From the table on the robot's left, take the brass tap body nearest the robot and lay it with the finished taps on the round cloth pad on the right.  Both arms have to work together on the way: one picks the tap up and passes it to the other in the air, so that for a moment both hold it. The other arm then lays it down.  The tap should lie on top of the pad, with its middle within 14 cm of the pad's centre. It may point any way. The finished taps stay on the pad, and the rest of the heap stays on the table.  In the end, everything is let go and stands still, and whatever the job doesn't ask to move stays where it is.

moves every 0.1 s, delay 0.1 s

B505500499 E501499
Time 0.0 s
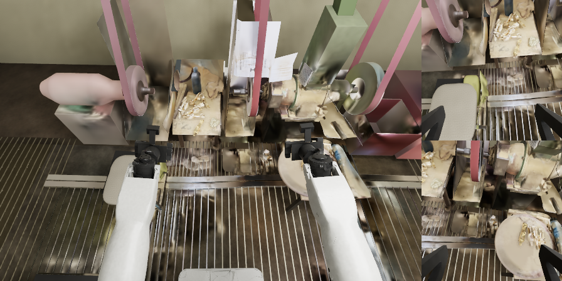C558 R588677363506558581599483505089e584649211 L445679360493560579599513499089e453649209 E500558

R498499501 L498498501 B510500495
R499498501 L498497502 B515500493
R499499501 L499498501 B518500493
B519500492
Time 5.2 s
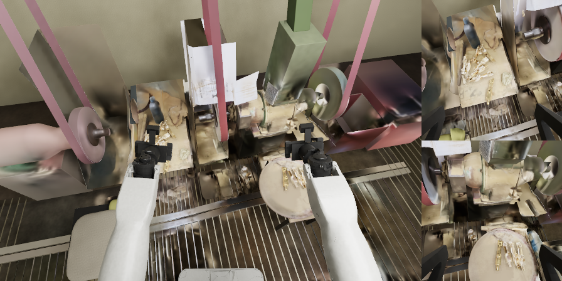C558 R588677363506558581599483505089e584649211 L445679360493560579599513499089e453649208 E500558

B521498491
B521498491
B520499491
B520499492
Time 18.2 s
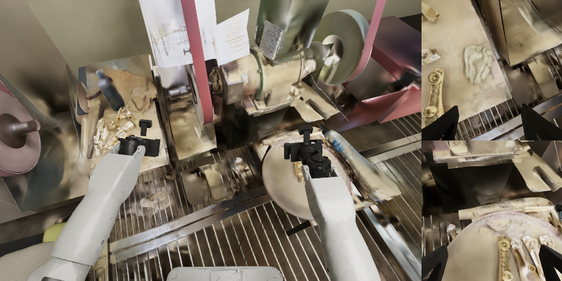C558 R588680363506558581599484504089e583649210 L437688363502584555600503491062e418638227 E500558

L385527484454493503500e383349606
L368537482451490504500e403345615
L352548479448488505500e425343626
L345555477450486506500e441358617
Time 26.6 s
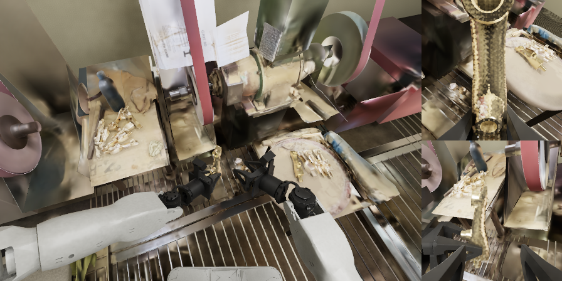C558 R523660326429530564571529565053e587646185 L509681328567536565574469441027e389611243 E500558

R499501497 L510489507504500497490
R500502498 L502490509503499498490
R500502498 L502490509503499498490
L502490509503499498490
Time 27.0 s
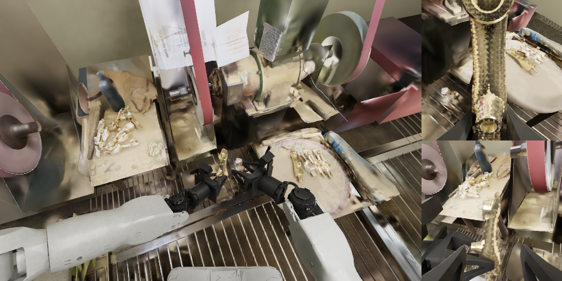C558 R522659325428529563569529566053e587646185 L512681327569533565573469439027e391614243 E500558

L502490508503499498490
L501492506
L501496503
L502498501
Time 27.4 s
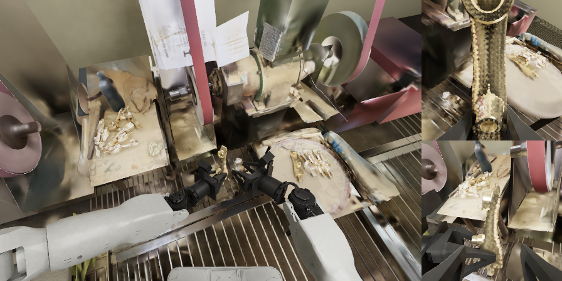C558 R523659325428529563569529566053e587646185 L512679329568530566573469439027e392614244 E500558

hold
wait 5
R494504504
R489508508
R481511515
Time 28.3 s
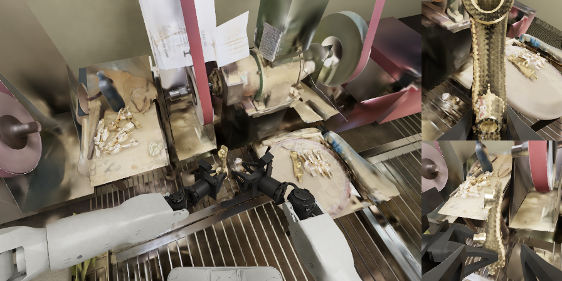C558 R521660324427529562569530566053e587646185 L512679329568530567573469439027e392614244 E500558

R478513521 L500502500
R476511524
R477509524
R483507520 L499502500
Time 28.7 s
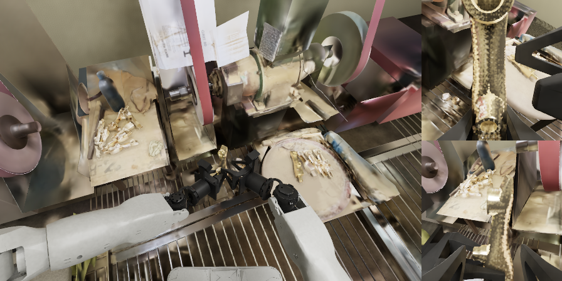C558 R512665330427529562568530567053e582648191 L512679329568530567573469439027e392614244 E500558

R488504516
R494502510500501501460
R498502506500501500460
R500501503500501500460
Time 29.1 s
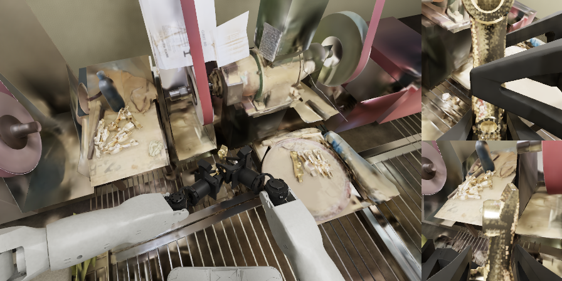C558 R509667334428529562569530566032e578649196 L512679329568530567573469439027e392614244 E500558

R498501501500499501479
R498500501500500501479 L500502500
R498501500500500500479
hold
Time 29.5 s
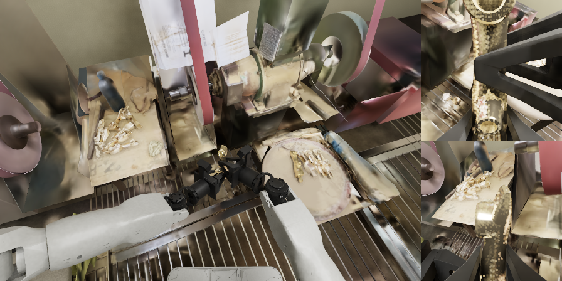C558 R509667335428529563569530566022e578649196 L512679329568530567573469439027e391614244 E500558

L501502500
hold
L501502500
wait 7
L501501500500500500529
L501501499499500500529
L501501500500500500527
R501498501 L501503497500502500508
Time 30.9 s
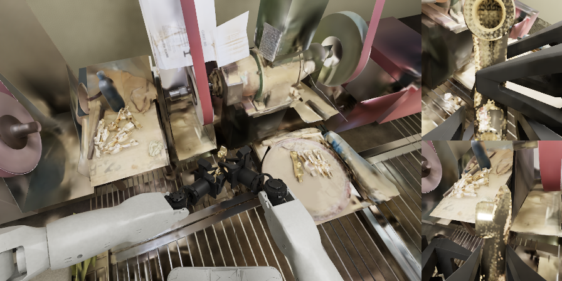C558 R509668335429531563570530565022e578649196 L512679331567530568574469440051e392614244 E500558

R500498501 L502502495
L502502495
L501503496
L490498486
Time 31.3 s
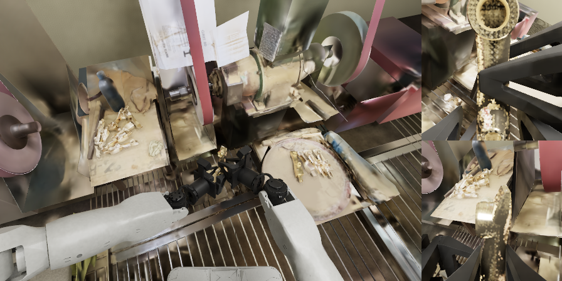C558 R509668335428530563570530565022e578649196 L512678331568530567573469439054e391613243 E500558

L478492476
R501502501 L465487466
R503504501 L454490464
R514506501499498496490 L453494468499498502500
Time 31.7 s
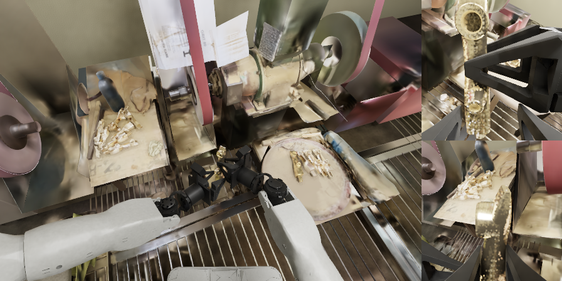C558 R508668334428530562569530566022e578649196 L507671321571527565570468436055e384608238 E500558

R522504499499494493490 L453501473498496504500
R537505499500490488490 L468506485498497503500e484486479
R547505501501489485490 L480511496498497503500e493496488
R536502503501493490490 L490512501498497503500
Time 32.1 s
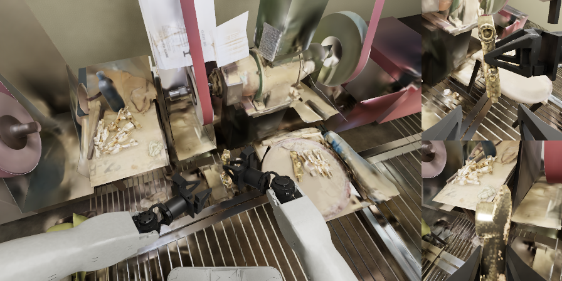C558 R515671332425539554565525572022e587648199 L496667312571527566571468437055e375599230 E500558

R537503502500493489490 L492511502498497503500
R536504499499490488490 L491511502499498502500
R526502498499491491490 L490511503499497502500
R539503504501493488490 L493508502499498502500
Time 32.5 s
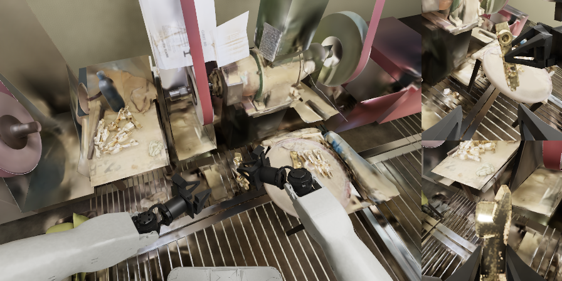C558 R527673331425550543558517580022e604644205 L496667312571527566571468437055e375599229 E500558

R545505503500491485490 L495506501
R547507497498487484490 L497504500
R557509501499488482490 L498504500
R559508504500488482490 L499502501
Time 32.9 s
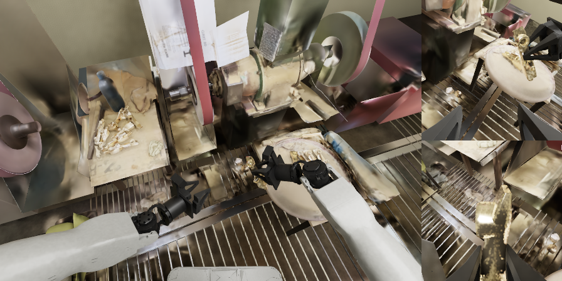C558 R542676330430564532548509587022e620638211 L495668312570528566572469438055e375599229 E500558

R556507502500488482490 L499502500
R554506502500488483490
R554506502500488483490
R555506503499488483490
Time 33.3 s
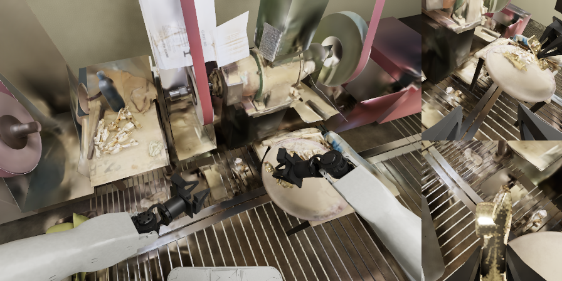C558 R561680328442579519532501595022e637627219 L495668312569528566572469438055e375599229 E500558

R555505504500489483490
R555504505500489483490
R554505504500489483490
R554505503499489483490
